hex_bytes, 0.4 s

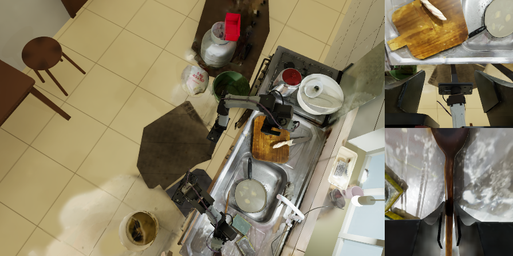R 178 1622 -139, 4 81 -58, -95 21 22, 14. L 435 1283 445, 42 88 -23, -48 0 -87, 87. Camera 1638, 0 95 32, 100 0 0

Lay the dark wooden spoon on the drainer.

7FE7FC7FD800800800FFF800800800800800800000
